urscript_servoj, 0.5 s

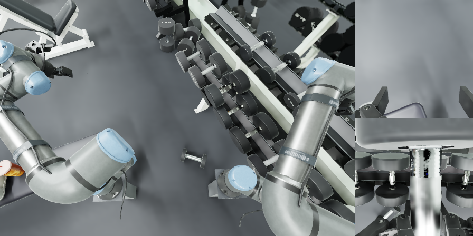R joints -119 -69 -90 -104 85 33, 229 -654 962, 5 -14 -99, -89 -46 2, 33. L joints -44 -73 -101 -76 71 40, 469 518 920, 46 -1 -89, 3 -100 2, 87. Camera -123 -35 1574, 47 -1 -88, -2 -100 0
servoj([-2.0742, -1.2098, -1.5744, -1.8109, 1.4793, 0.5689]) # right
rq_move(158) # right
servoj([-0.7694, -1.2827, -1.7637, -1.3226, 1.2361, 0.6902]) # left
rq_move(1) # left

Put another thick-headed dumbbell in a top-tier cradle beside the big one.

servoj([-2.2059, -1.3224, -1.4074, -1.8075, 1.4796, 0.4439]) # right
rq_move(255) # right
rq_move(0) # left
